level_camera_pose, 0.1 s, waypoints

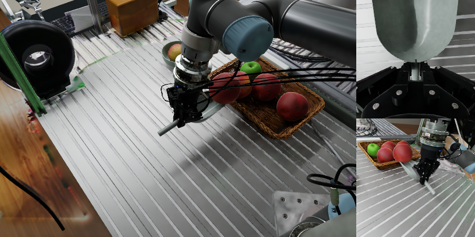R 9 615 456, -17 98 -12, 58 0 -82, 17. Camera 712, 1 80 60, 100 -1 0
R502654364483598488558500418017

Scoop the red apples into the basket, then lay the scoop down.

R504650365483598489558500418000
